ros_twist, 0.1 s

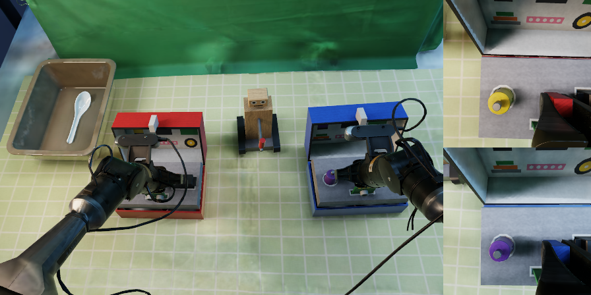R 355 -214 101, 38 3 -92, 7 -100 -1, 18. L 335 231 100, 39 -1 -92, 0 -100 1, 18. Camera -2 5 851, 49 10 -87, 5 -100 -8

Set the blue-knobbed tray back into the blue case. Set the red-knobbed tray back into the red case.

right_twist: {linear: {x: 0.000, y: 0.002, z: -0.014}, angular: {x: 0.00, y: 0.00, z: 0.00}}
right_gripper: {position: 0.000}
left_twist: {linear: {x: 0.001, y: -0.001, z: -0.015}, angular: {x: 0.00, y: 0.00, z: 0.00}}
left_gripper: {position: 0.000}
